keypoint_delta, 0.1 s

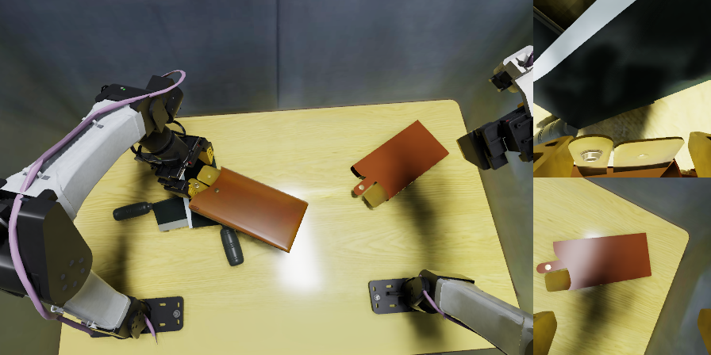R 354 398 202, -3 89 45, 86 -21 47, 93. L -152 624 189, 35 91 -22, 34 9 94, 72. Camera 697, 0 96 28, 100 0 0

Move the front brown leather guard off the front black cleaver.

R500500500496501498504499502 L530482494498490472521506549
